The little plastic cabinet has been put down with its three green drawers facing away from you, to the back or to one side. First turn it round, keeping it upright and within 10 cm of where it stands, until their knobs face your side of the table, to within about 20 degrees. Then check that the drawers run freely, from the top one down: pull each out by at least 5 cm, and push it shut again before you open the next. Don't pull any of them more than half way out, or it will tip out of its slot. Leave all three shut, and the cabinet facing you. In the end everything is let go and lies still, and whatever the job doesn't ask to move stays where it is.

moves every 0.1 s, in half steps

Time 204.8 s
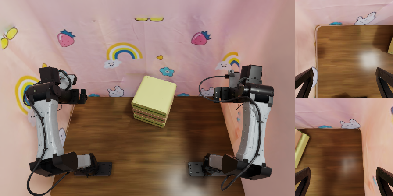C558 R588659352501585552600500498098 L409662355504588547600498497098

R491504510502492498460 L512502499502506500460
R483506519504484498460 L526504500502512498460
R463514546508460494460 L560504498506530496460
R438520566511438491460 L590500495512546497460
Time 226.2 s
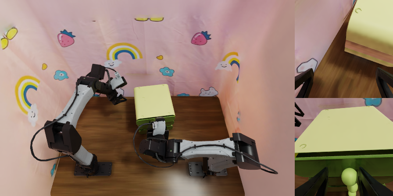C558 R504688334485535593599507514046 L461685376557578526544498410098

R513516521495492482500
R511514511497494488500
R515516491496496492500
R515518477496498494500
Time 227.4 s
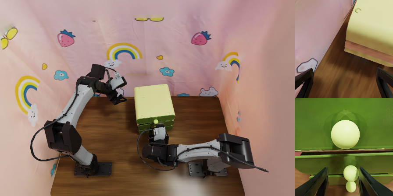C558 R505704333482534592598507516046 L461685376557578526544498410098

R515526521495496484500
R513526511495496486500
R512524505497496488500
R514524505497496490500
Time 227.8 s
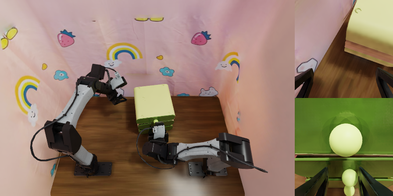C558 R505705334482535592598504517046 L461685376557578526544498410098

R514524505497498490500
R514522505496498492500
R510516503496498494500
R506510502
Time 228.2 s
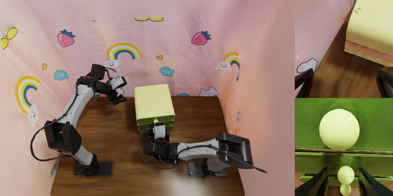C558 R507707335483537591598501518046 L461685376557578526544498410098

R502504502
hold
hold
hold
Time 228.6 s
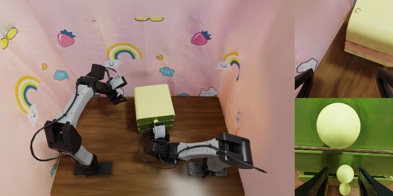C558 R507708335483537591598500519046 L461685376557578526544498410098

hold
R504500498500502502493
R506502498500502502493
R506500498500502502486
R504498498500502502486
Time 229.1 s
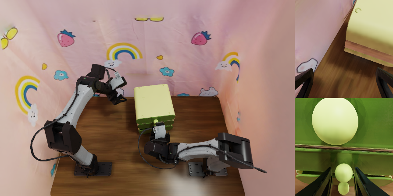C558 R508709335483538591598499519031 L461685376557578526544498410098

R501494490502502502486
R499492484502502502486
R498488468502502504486
R497486456502504506493
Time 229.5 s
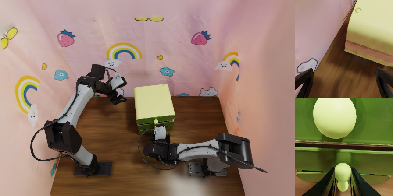C558 R508709333484538591598498518024 L461685376557578526544498410098

R499486448502502508493
R499488446504502508493
R499488446503502510490
R499488446503502510490
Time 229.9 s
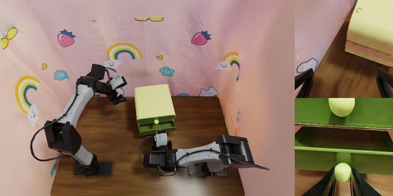C558 R510709324485539591598497518024 L461685376557578526544498410098

R495488456503504512490
R492490465503504512490
R491488479503504514490
R491488487503502512490
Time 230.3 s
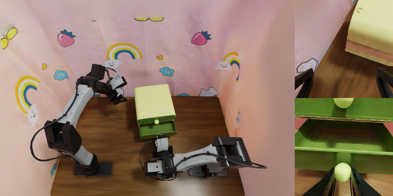C558 R511709319485539591598497517024 L461685376557578526544498410098

R490486493503502510490
R488486493503502510490
R488486493503502510490
R488486495503502510490
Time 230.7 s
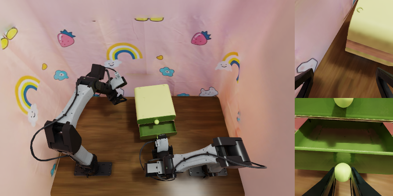C558 R511709319485539591598497517024 L461685376557578526544498410098

R490486497503502510490
R490488497502500508490
R492490498
R496492498
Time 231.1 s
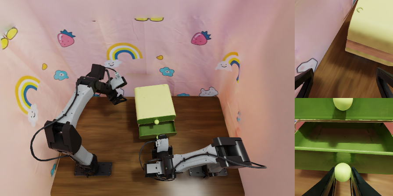C558 R510708319485538591599501516024 L461685376557578526544498410098

R496494498
R496494500
R498494500
R500496500
R500496500
R500496500
R500496500
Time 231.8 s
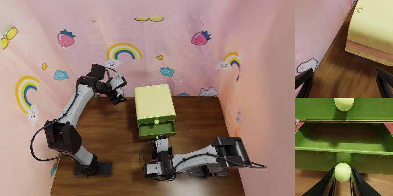C558 R510708318484538591599501516024 L461685376557578526544498410098

hold
hold
hold
hold
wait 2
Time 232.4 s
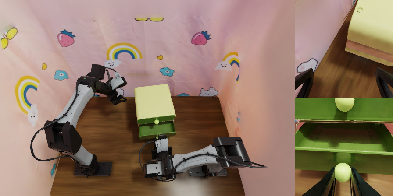C558 R510708318484538591599500517024 L461685376557578526544498410098

hold
hold
hold
R500500500502500500524
R500500500502500500524
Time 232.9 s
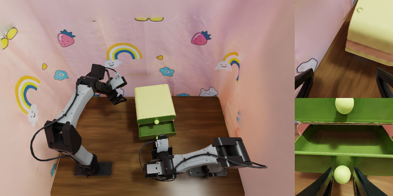C558 R510707319484536592599501517039 L461685376557578526544498410098

R500502500500500500515
R500508500
R500508498
R500508498
R499508514
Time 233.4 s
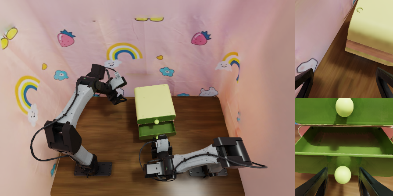C558 R509706319483535592599502517046 L461685376557578526544498410098

R496508530
R501510552496500494500
R514518571499500484500
R516524571497498476500
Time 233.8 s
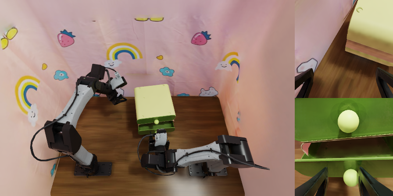C558 R505704327482534592598513515046 L461685376557578526544498410098

R516528563498494470500
R515530547496492472500
R516532535496492474500
R517530519495494480500
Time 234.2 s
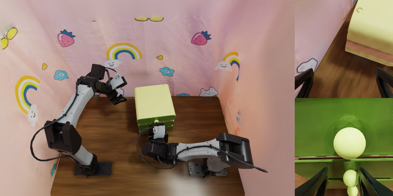C558 R505704334483534592598507516046 L461685376557578526544498410098

R515530511495496484500
R519532491495498488500
R521534477497498490500
R522560467496500492500
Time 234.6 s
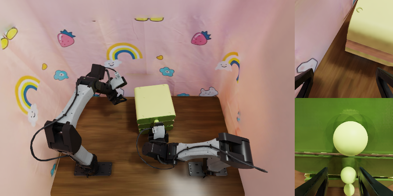C558 R506706333483536592598502518046 L461685376557578526544498410098

R522580459
R526608473498502494500
R527624490498504496500
R527598514498504492500
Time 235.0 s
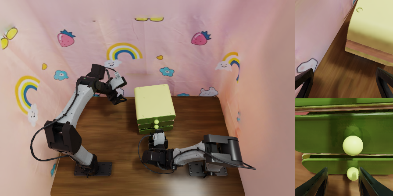C558 R505718329481535592598506518046 L461685376557578526544498410098

R528572528499502488500
R524542533499500488500
R526538536497500482500
R525538522495498478500
